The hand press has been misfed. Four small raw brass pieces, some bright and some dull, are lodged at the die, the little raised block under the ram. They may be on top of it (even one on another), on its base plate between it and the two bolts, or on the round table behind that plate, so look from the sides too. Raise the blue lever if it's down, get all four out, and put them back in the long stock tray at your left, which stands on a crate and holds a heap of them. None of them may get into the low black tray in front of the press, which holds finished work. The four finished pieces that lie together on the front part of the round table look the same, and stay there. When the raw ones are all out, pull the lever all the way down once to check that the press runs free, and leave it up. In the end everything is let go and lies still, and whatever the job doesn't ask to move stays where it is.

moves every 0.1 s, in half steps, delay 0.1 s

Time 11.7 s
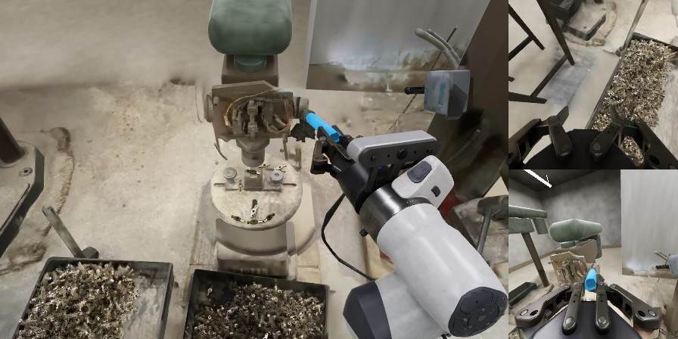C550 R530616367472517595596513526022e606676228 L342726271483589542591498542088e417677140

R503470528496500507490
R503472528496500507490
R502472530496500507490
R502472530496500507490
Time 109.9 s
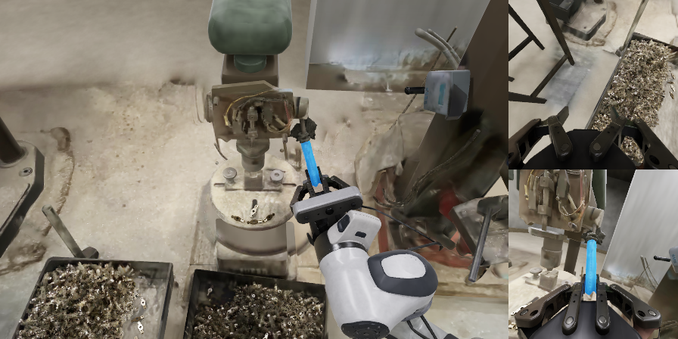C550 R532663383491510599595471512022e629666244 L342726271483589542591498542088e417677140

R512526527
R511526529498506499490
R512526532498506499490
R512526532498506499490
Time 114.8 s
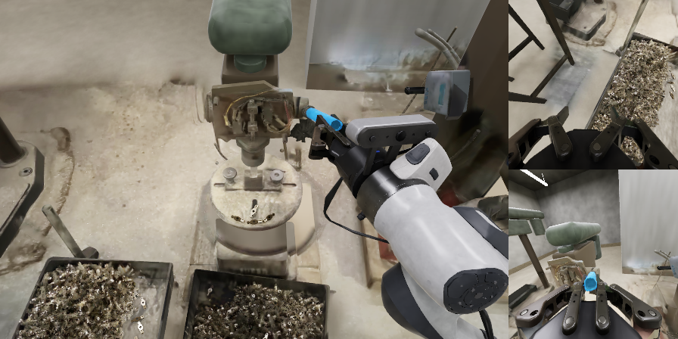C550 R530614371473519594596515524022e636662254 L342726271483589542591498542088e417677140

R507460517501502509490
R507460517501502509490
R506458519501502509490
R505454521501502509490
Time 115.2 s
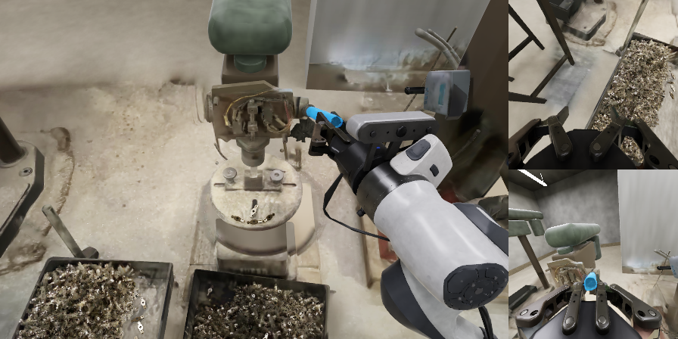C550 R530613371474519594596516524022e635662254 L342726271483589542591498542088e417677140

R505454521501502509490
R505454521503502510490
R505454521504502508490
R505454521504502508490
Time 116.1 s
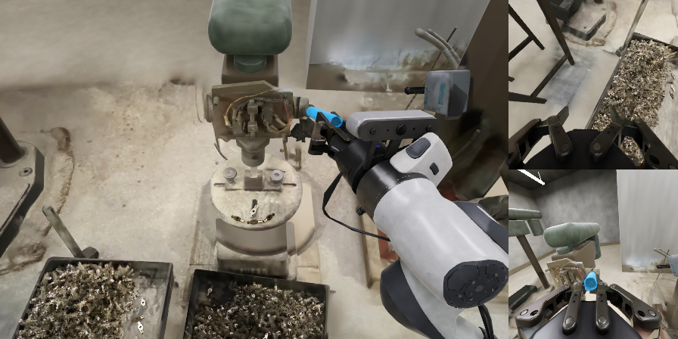C550 R530613371474521594596517523022e634661254 L342726271483589542591498542088e417677140

R505454521506500508533
R505454521506500508533
R500464519504500506525
R486484510503496503512
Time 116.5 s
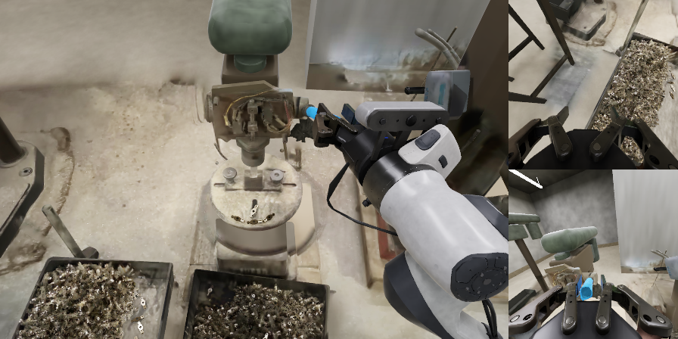C550 R533608373476518595596519520055e634661254 L342726271483589542591498542088e417677140

R479496505
R478498503502494501500
R480498502502494501500
R481498500502494501500
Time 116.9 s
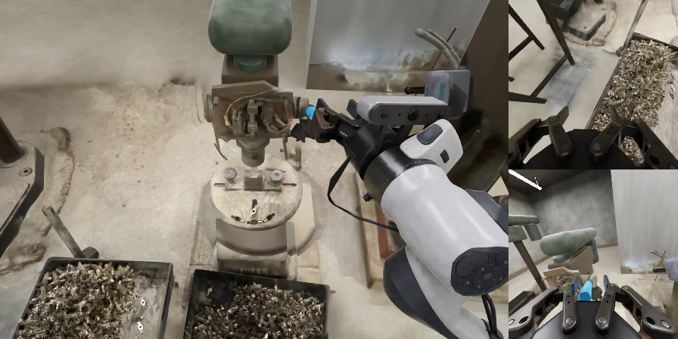C550 R533607374476519595596519520055e633660255 L342726271483589542591498542088e417677140

R481498500502494501500
R481498500502494501500
R481498500502494501500
R484498492502494501500
R486498485
R497500465
R505498442
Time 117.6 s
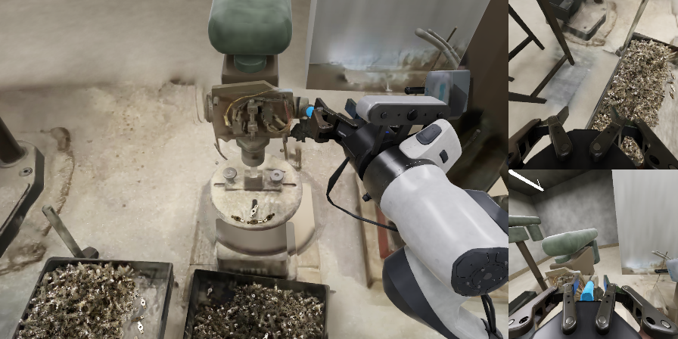C550 R532607374475518595596520522055e633661254 L342726271483589542591498542088e417677140

R513500420
R523504402
R528508402
R529512410
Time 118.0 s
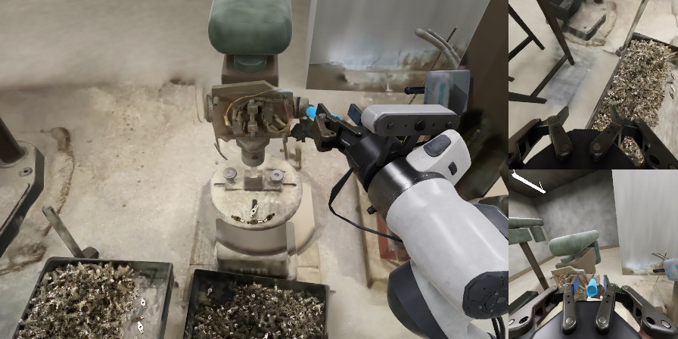C550 R532604366475516595596520522055e634662252 L342726271483589542591498542088e417677140

R523518432
R517524451
R511528468495496496500
R508530477495496496500
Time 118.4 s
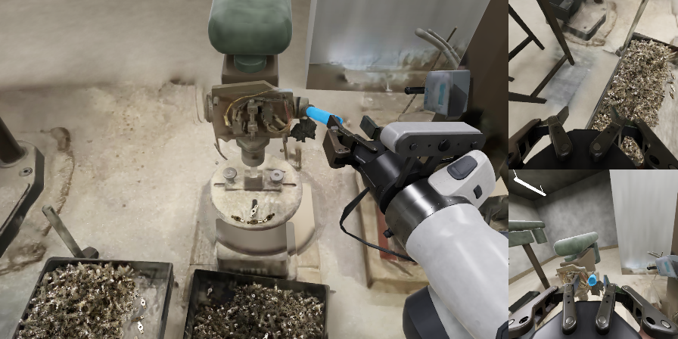C550 R535603358475515596595521521055e637665249 L342726271483589542591498542088e417677140

R507530481495496496500
R507528481497496497500
R507528481497496497500
R507528481497496497500
R507528481497496497500
R507526479497496497500
R507524481
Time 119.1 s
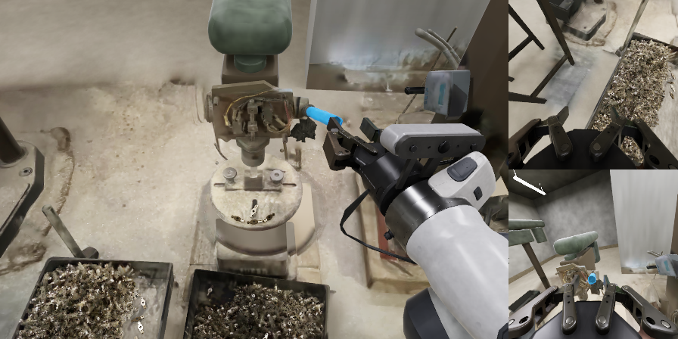C550 R535604357475516595595520522055e637666249 L342726271483589542591498542088e417677140

R508516484
R506512489
R503510491
R503510492
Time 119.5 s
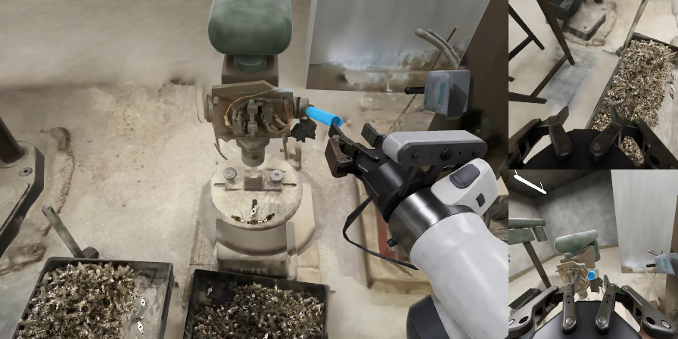C550 R536605356474517595595520522055e638667248 L342726271483589542591498542088e417677140

R503508492
R503508492
R503508492
R503508492
R503508492
R502506494
R504506495
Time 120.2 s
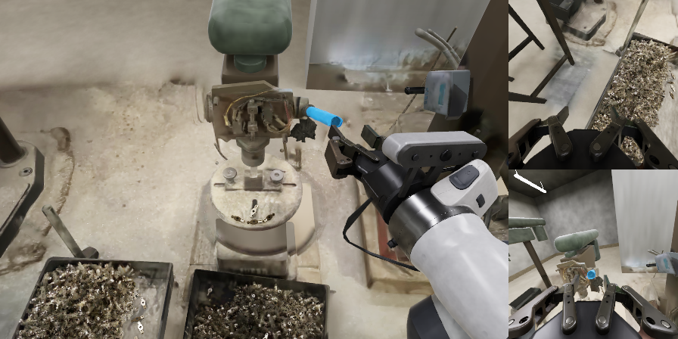C550 R536606355474517595595520523055e638667248 L342726271483589542591498542088e417677140

R503504497
hold
hold
hold
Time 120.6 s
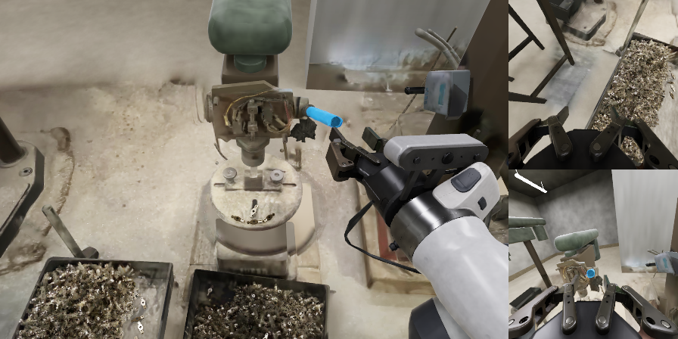C550 R536606355474517595595520523055e639667247 L342726271483589542591498542088e417677140

hold
hold
hold
hold
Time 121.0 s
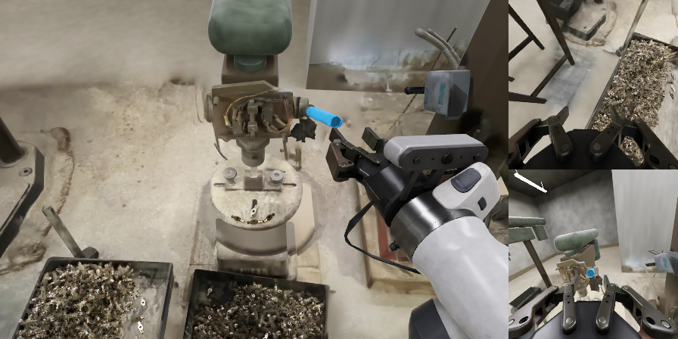C550 R536606355474517595595520523055e639667247 L342726271483589542591498542088e417677140

hold
hold
hold
hold
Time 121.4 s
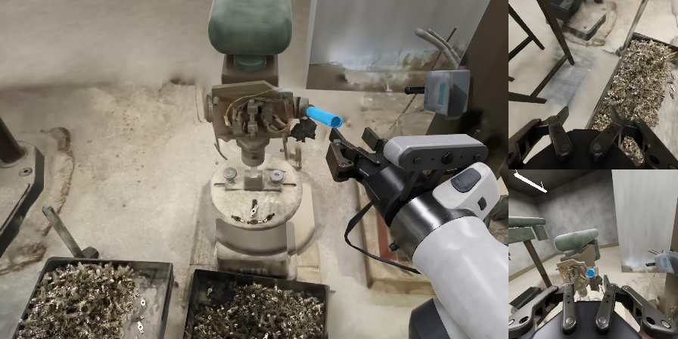C550 R536606355474517595595520523055e639667247 L342726271483589542591498542088e417677140

hold
hold
hold
hold
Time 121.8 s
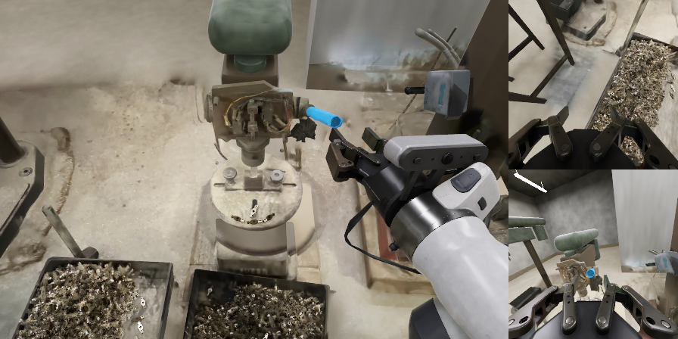C550 R536606355474517595595520523055e639667247 L342726271483589542591498542088e417677140

done
